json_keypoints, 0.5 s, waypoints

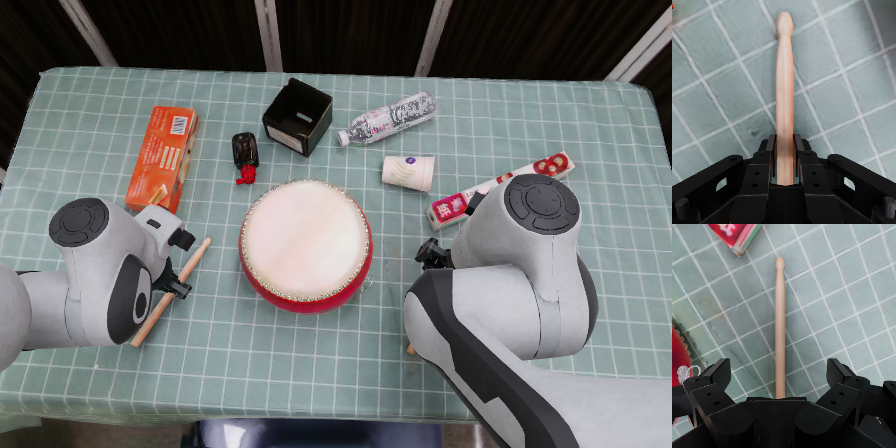R 391 -199 142, 1 0 -100, -43 -91 0, 85. L 375 295 26, 0 -1 -100, -43 -91 1, 15. Camera 207 -16 859, 35 2 -94, 7 -100 1
{"right": {"points": [390.7, -198.2, 261.6, 413.7, -151.2, 141.6, 369.1, -246.1, 141.7]}, "left": {"points": [375.8, 295.9, 146.3, 368.0, 279.6, 26.5, 382.7, 310.8, 26.2]}}

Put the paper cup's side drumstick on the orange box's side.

{"right": {"points": [390.9, -198.0, 261.7, 413.7, -151.1, 141.6, 369.1, -246.0, 141.8]}, "left": {"points": [376.0, 294.9, 171.1, 360.1, 261.3, 51.3, 391.0, 327.0, 50.9]}}
